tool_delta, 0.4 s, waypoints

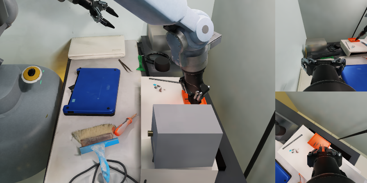R 180 574 617, 18 97 15, 62 0 -78, 12. L -89 489 1039, 81 58 -7, -9 0 -100, 103. Camera 656, 0 64 77, 100 0 0

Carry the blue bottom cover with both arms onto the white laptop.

R501498489500500500501
